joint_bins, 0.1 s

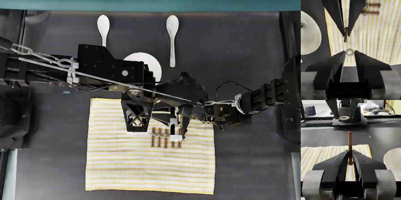R joints -1 31 43 -1 -73 1, 6 21 83, 0 100 -1, 100 0 -2, 4. L joints 0 16 -6 -1 81 0, -1 43 150, -1 2 -100, -100 0 1, 14. Camera -162 6 797, 27 1 -96, 2 -100 -1

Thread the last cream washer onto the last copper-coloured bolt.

128 128 128 129 128 127 0 128 128 128 128 128 128 0
